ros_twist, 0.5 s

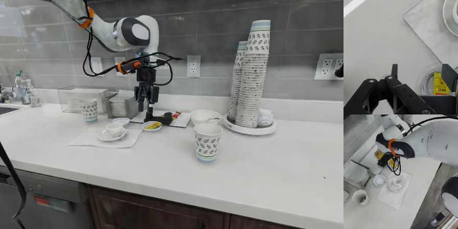R 584 -82 121, -24 -9 -97, 19 97 -14, 66. Camera 141 -562 343, 74 58 -35, 61 -79 -2

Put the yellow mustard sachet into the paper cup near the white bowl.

twist: {linear: {x: 0.075, y: 0.041, z: -0.071}, angular: {x: 0.00, y: 0.10, z: -0.09}}
gripper: {position: 0.066}
